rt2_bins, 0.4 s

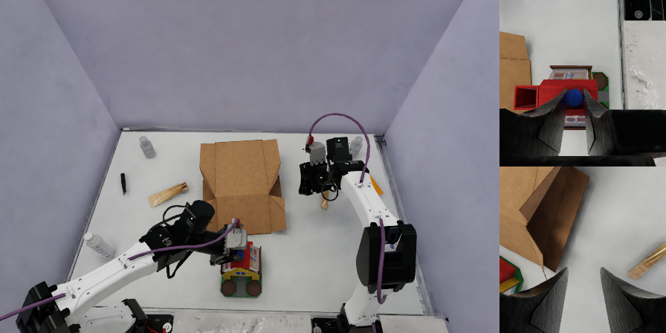R 411 -202 129, 41 46 -79, 44 -86 -27, 40. L 170 4 171, -1 -86 -52, -100 1 1, 20. Camera -86 -35 980, 56 2 -83, 2 -100 -1

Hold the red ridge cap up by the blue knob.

0 151 105 118 112 143 94 151 128 128 128 128 128 128 255
